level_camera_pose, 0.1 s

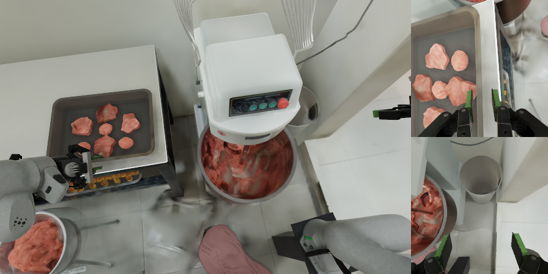R 613 707 395, -14 86 50, 97 2 24, 88. L -362 761 225, 35 85 40, 14 38 -92, 30. Camera 866, 0 92 39, 100 0 0
R653677349486586550597502524088 L410690306535585540514538408030

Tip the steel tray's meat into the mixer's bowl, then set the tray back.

L411689308536584541513538409030
